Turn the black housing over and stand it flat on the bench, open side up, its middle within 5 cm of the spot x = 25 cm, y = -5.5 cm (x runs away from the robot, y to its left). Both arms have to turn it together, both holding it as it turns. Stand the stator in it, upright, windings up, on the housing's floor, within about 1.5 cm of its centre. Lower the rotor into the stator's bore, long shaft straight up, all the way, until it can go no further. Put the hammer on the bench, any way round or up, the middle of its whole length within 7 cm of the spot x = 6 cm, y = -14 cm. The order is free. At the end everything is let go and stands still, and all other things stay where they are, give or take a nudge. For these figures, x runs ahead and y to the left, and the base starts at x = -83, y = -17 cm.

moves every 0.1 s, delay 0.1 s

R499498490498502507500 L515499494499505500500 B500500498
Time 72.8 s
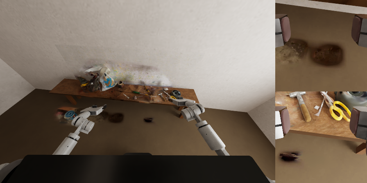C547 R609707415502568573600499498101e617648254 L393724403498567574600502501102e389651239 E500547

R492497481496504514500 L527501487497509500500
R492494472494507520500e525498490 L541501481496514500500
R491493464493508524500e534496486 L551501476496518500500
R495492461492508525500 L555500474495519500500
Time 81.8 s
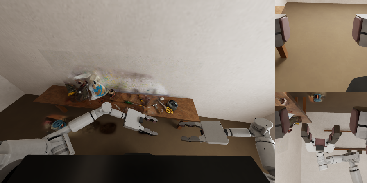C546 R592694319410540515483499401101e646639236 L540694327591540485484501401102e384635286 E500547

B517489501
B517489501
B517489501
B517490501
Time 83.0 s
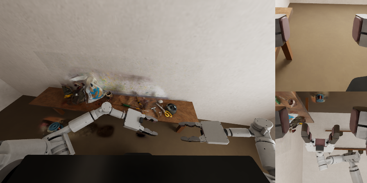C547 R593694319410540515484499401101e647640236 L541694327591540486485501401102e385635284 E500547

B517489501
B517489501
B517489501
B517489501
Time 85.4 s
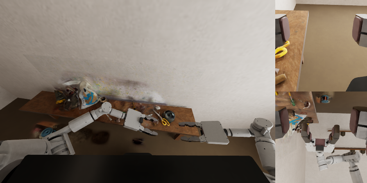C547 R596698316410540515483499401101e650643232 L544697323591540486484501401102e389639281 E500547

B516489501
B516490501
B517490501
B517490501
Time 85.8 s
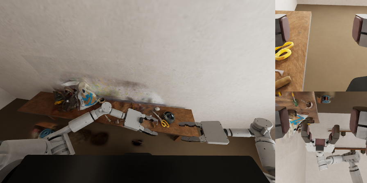C546 R594695317410540515483499401101e648641234 L542695325591540486484501401102e387636283 E500547

B517489501
B517489501
B517489501
B517489501
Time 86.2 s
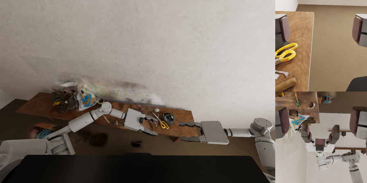C546 R588699320410540515483499401101e642644236 L536699328591540486484501401102e380640286 E500547

B517490501
B517490501
B517490501
B516489501
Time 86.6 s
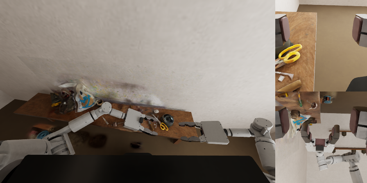C546 R592695322410540515483499401101e646640238 L540695330591540486484501401102e385636288 E500547

B516489501
B516489501
B517489501
B517490501
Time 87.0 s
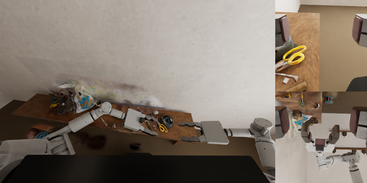C546 R591695319410540516483499402101e645641236 L539695328591540485484501401102e383636287 E500547

B517490501
B517490501
B517490501
B517489501
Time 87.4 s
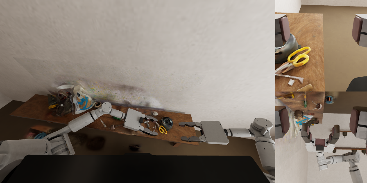C547 R592694319410540515484499401101e646640236 L539694327591540486485501401102e384635284 E500547

B517489501
B517489501
B517489501
B517490501
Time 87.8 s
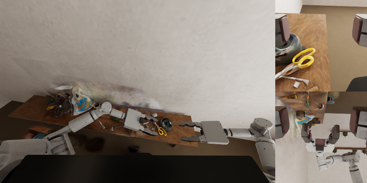C547 R589699322410540515484499401101e643644238 L537698329591540486485501401102e381640286 E500547

B517490501
B516490501
B516489501
B516489501
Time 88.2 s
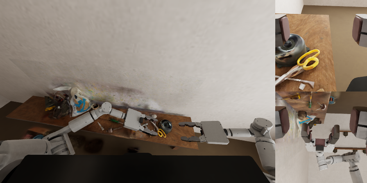C547 R590696319410540516483499401101e644641235 L538695327591540485484501401102e382637286 E500547

B517489501
B517489501
B517490501
B517490501
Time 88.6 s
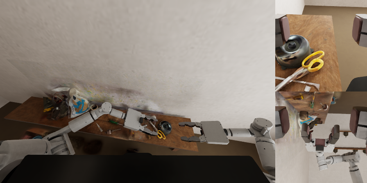C546 R593697322410540515483499401101e647642238 L541696330591540485484501401102e386638288 E500547

B517490501
B517490502
B517489501
B517489501
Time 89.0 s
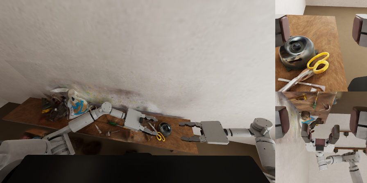C546 R591692325410540514484499401101e645637242 L539691332591540486485501401102e383633289 E500547

B516489501
B516489501
B516490501
B517490501
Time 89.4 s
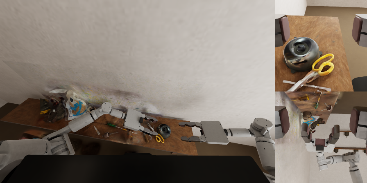C546 R595693321410540514484499401101e650639238 L543693328591540486485501401102e388634285 E500547

B517490501
B517489501
B517489501
B517489501
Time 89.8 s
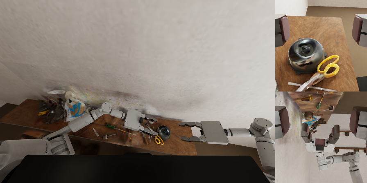C547 R593696320410540515484499401101e648641237 L541695328591540486485501401102e386637284 E500547

B517489501
B517490501
B517490501
B517490501
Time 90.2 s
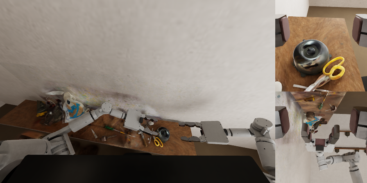C547 R596699322410540516483499402101e650644238 L544699330591540485484501401102e389640288 E500547

B516489501
B512492501
B508494501
B504497501
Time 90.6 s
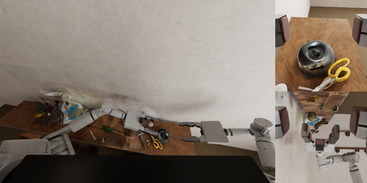C546 R589692321410540516482499402101e642637236 L537691329591540485483501401102e381633289 E500547

hold
hold
hold
R500507500e500507500 L500507499e500507500
R500514500e500514500 L500514500e500514500
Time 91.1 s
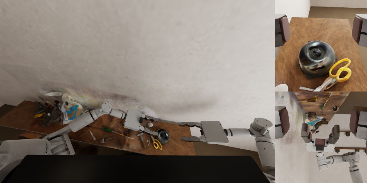C546 R589692321410540516482499402101e642638236 L537692329591540485483501401102e381634289 E500547

R500518500e500518500 L500518500e500518500
R501518500e500518500 L500518500e500518500
R500518500e500518500 L500518500e500518500
R500518500e500518500 L500518500e500518500
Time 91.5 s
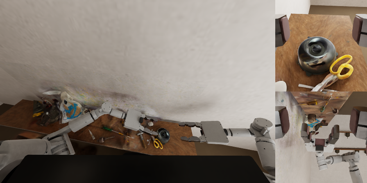C546 R591693319410540516482499402101e645638235 L540692327591540485483501401102e384634287 E500547

R500518500e500518500 L500518500e500518500
R500518500e500518500 L500518500e500518500
R500518500e500518500 L500518500e500518499
R500518500e500518500 L500518500e500518500
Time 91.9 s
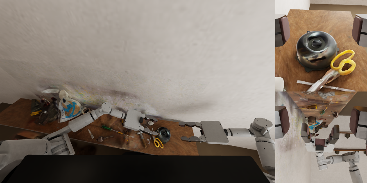C546 R592693321410540515483499401101e646639237 L540693329591540486484501401102e384634287 E500547

R500518500e500518500 L500518499e500518500
R500518500e500518500 L500518500e500518500
R500518500e500518500 L500518500e500518500
R500518500e500518500 L500518500e500518500
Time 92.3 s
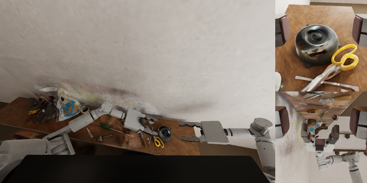C547 R595697322410540515483499401101e649643239 L543696330591539486484501401102e387638288 E500547

R500518500e500518500 L499519500e500518500
R500518500e500518500 L499519500e500518500
R500518500e500518500 L500518500e500519500
R500518500e500518500 L500518500e500519500
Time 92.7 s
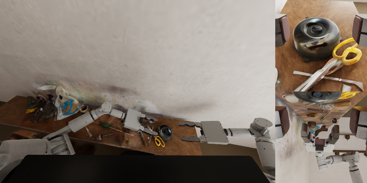C547 R589695316410540516483499402101e642640232 L537694324591540485484500401102e381636283 E500547

R500518501e500518500 L500518500e500518500
R500518500e500518500 L500518500e500518500
R500519500e500518500 L500518500e500518500
R500518500e500518500 L500518500e500518500
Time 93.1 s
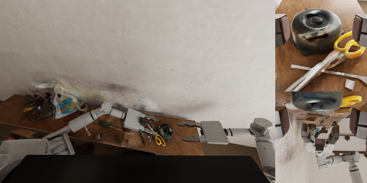C547 R591696314410540517481499402101e643641230 L539695323590539484482500402102e383637284 E500547

R500512500e500512500 L500512500e500512500
R500506500e500506500 L500506500e500506500
R500503500e500504499 L500503500e500504500
R500503500e500505499 L500503500e499504500
